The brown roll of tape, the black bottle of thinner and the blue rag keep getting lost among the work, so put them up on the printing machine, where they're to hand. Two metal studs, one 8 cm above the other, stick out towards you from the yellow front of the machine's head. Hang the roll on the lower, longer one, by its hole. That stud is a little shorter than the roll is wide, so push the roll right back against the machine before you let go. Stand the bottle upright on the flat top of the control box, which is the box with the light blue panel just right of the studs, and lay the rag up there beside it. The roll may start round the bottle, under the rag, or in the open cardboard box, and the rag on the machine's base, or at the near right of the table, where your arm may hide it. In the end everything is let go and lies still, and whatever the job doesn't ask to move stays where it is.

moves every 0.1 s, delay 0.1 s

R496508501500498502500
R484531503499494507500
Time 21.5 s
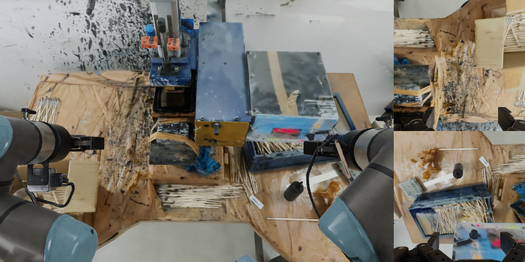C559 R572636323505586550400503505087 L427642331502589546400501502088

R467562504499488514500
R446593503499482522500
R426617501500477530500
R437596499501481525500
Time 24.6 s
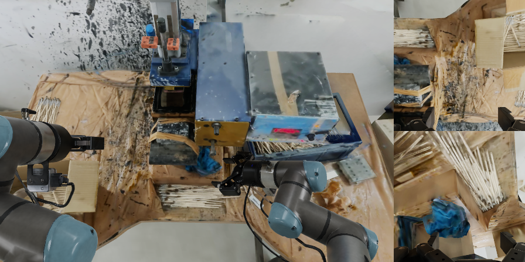C559 R510704337427562529458494409087 L427642331502589546400501502088

R489507504505493499500
R495503502502496499500
R497501501
hold
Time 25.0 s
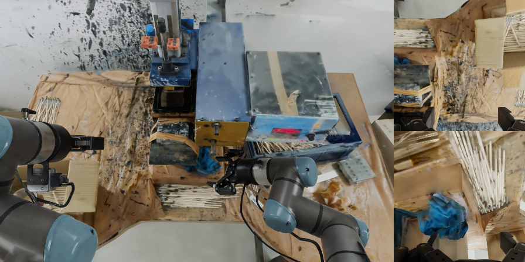C559 R507707339426562526466499406087 L427642331502589546400501502088

hold
hold
hold
hold
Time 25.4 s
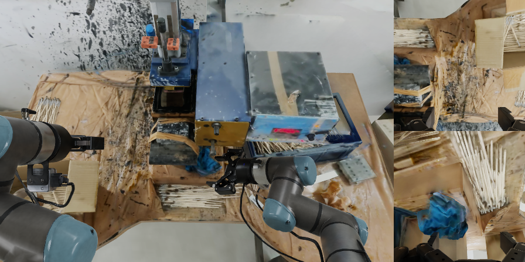C559 R506707339426562526467500406087 L427642331502589546400501502088

hold
R499504504
R494512512
R487524523500499500500
R480535531
R475541533501498501500
R476538528
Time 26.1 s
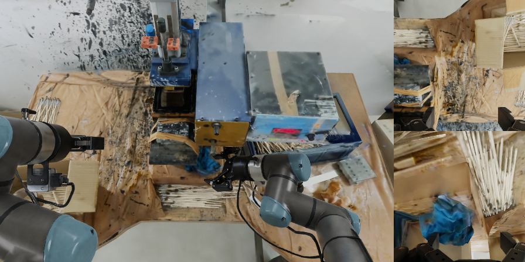C559 R504712343426562525468500405087 L427642331502589546400501502088

R482528519
R488518511
R494510506
R497505503
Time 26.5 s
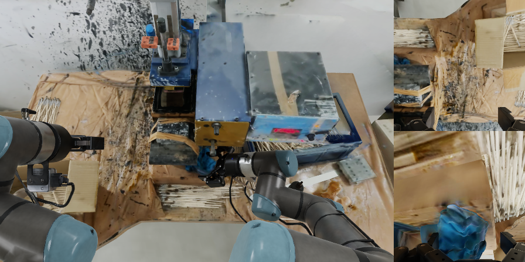C559 R500719349425561525469500405087 L427642331502589546400501502088

R499502501
hold
hold
hold
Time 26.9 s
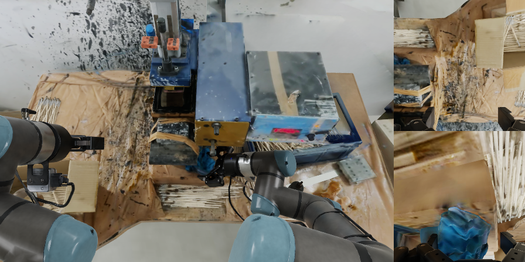C559 R499720349425561525469500405087 L427642331502589546400501502088

hold
R500500500500500500460
R500500500499500500460
R500500500499500500460
hold
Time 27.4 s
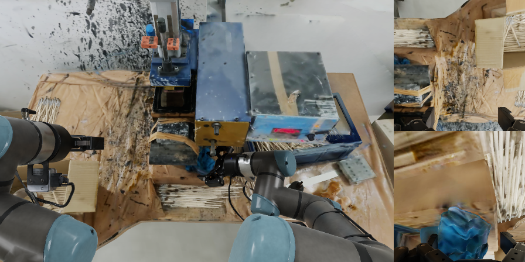C559 R499720349425561525469500405082 L427642331502589546400501502088

R500499500500500500463
R500500500500500500477
R500500500500500499479
R500500500500500500479
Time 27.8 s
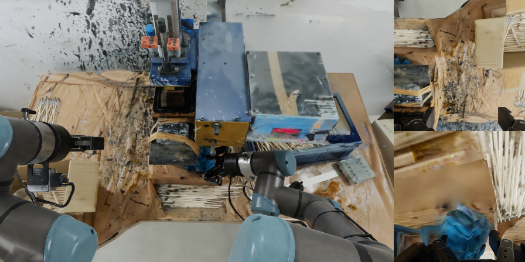C559 R499720349425561524469500405061 L427642331502589546400501502088

R503490498499501499460
R506481495498503498460
R510480492497505498460
R514483489497507497490
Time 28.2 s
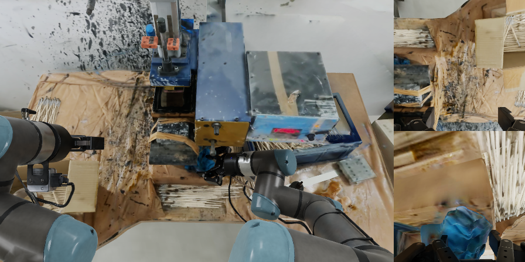C559 R499718349426562525468499405061 L427642331502589546400501502088

R517488487496508497490
R518493485496509496490
R519495485496509496490
R519496484495509496490
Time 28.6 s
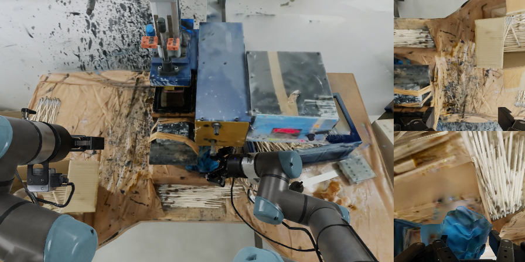C559 R503715346429565527462497407061 L427642331502589546400501502088

R516497487496508497490
R515495487496508497490
R515493488497507497490
R515492487497508497490
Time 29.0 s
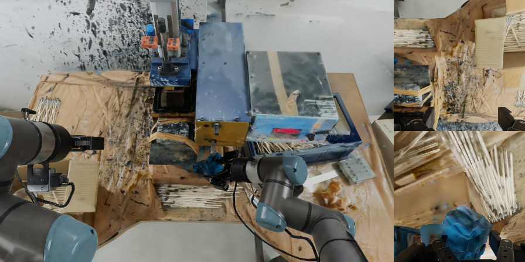C559 R507714342433568530456495410061 L427642331502589546400501502088

R516490486496508497490
R517490486496508497490
R517489486496508497490
R517490486496508497490
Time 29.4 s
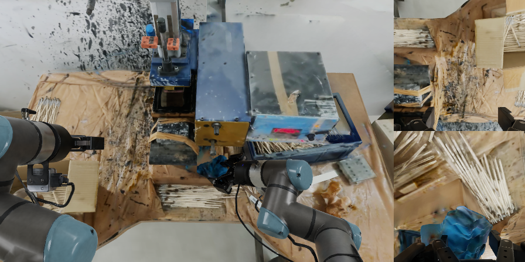C559 R511711339437571532450494414061 L427642331502589546400501502088

R525475478495513494490
R533461471493518492490
R537444466493522490490
R539432464492524488490
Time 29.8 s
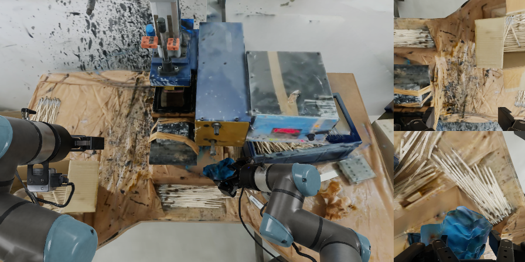C559 R516706334443575534442493419061 L427642331502589546400501502088

R536422466494524488490
R526438475496518491490
R523434476497517491490
R520430479499515491490
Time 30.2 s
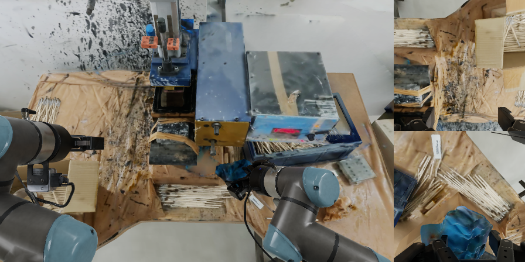C559 R525689327458582539427495432061 L427642331502589546400501502088

R520421479500515490490
R519413480502514489490
R514431485502511491490
R513429486503510491490
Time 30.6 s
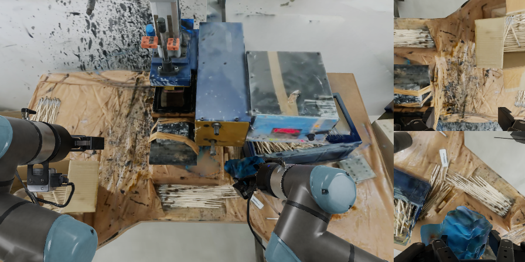C559 R529671322470585543419501441061 L427642331502589546400501502088

R511426487505508491490
R510417488507507490490
R510410488509506489490
R507429491508504492490
